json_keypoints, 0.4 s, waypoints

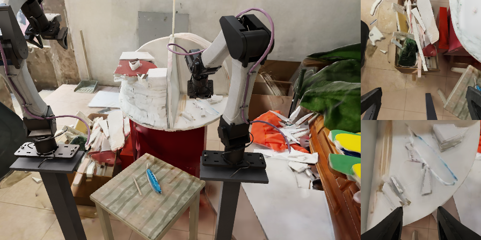R 337 -200 679, 63 -3 -77, 1 -100 5, 35. L 281 363 900, 48 3 -87, 2 -100 -2, 90. Camera -647 -187 1158, 85 6 -52, 7 -100 0
{"right": {"points": [260.6, -196.4, 772.1, 336.1, -172.3, 677.9, 336.9, -227.7, 680.6]}, "left": {"points": [223.2, 359.7, 1005.3, 282.4, 308.3, 899.3, 280.1, 417.8, 901.4]}}

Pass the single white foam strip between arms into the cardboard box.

{"right": {"points": [285.8, -213.8, 715.9, 359.6, -190.6, 620.0, 357.3, -245.9, 620.8]}, "left": {"points": [223.2, 359.7, 1005.4, 282.4, 308.3, 899.4, 280.0, 417.8, 901.5]}}
